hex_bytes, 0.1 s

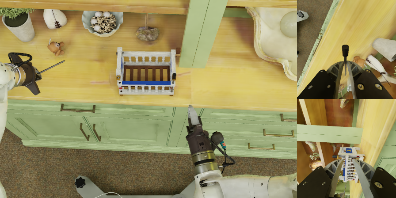R 139 958 378, -18 1 98, 4 100 0, 22. L -386 950 509, 11 86 49, -51 -38 77, 5. Camera 1048, 0 92 40, 100 0 0

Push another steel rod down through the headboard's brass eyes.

800800800800800800B6D7B18147797B481F935FFF
